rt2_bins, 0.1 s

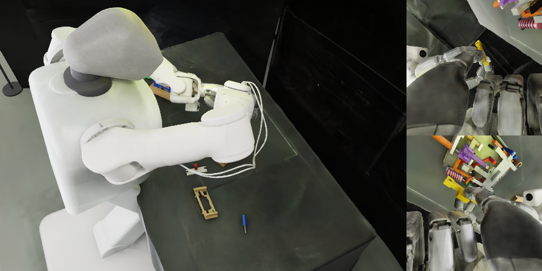R 475 -51 162, -6 -2 -100, -98 -17 6, 8, tips -44 -87 193, -42 -101 193, -27 -77 97, -8 -80 92, 11 -86 81. L 469 -28 161, 20 -84 -50, 95 30 -13, 8, tips -43 85 191, -44 101 190, -27 78 98, -5 79 94, 13 85 84. Camera -59 -776 1223, 29 53 -80, 89 -46 1

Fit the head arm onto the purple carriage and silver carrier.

0 129 128 128 129 129 128 200 128 128 128 128 128 128 128 128 128 128 128 128 128 128 128 128 128 128 128 128 128 255 128 128 128 128 128 128 128 128 128 128 128 128 128 128 128
